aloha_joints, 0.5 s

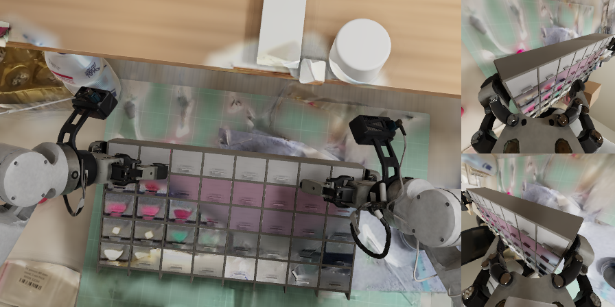R joints -47 -38 42 -97 3 15 54, 447 -151 121, 27 60 -75, 21 -80 -56, 120. L joints 66 -54 -68 -97 16 10 -66, 441 165 122, 29 -58 -76, -19 -81 55, 120. Camera 236 -13 1178, 22 3 -97, 12 -99 0
[1.153, -0.936, -1.182, -1.690, 0.272, 0.174, -1.147, 1.00, -0.827, -0.661, 0.735, -1.688, 0.061, 0.257, 0.936, 1.00]

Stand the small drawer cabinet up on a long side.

[1.260, -0.912, -1.238, -1.877, 0.386, 0.059, -0.898, 1.00, -0.958, -0.560, 0.841, -1.886, -0.065, 0.151, 0.669, 0.99]
